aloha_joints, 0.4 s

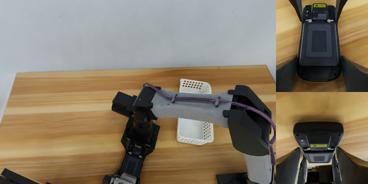R joints 61 123 92 -61 -11 83, 132 47 34, -18 7 -98, -38 -93 0, 62. L joints -115 100 32 -27 -73 -95, 52 80 18, 88 -38 -28, -40 -92 0, 72. Camera -52 85 725, 52 -8 -85, -8 -100 4
[-2.000, 1.750, 0.567, -0.468, -1.281, -1.660, 0.82, 1.064, 2.147, 1.612, -1.064, -0.194, 1.448, 0.72]

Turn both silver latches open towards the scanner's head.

[-1.995, 1.738, 0.559, -0.454, -1.251, -1.640, 0.35, 1.061, 2.143, 1.591, -1.048, -0.195, 1.445, 0.65]
